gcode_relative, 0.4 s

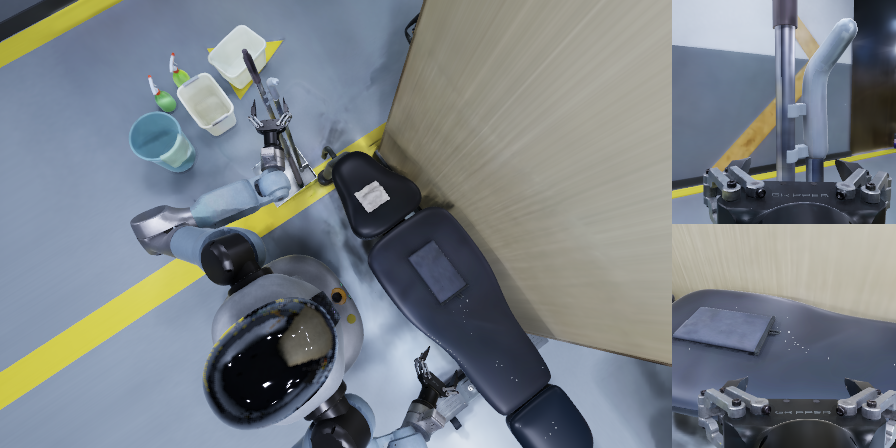R 297 -335 565, 78 21 -59, 25 -97 -2, 104. L 309 646 678, 48 88 0, 87 -48 -2, 91. Camera 143 26 1634, 11 16 -98, 82 -57 0

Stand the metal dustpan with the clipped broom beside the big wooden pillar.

T2 G91 G1 X2.0 Y1.4 Z-5.9 A-0.1 B-0.8 C8.8 S89.5
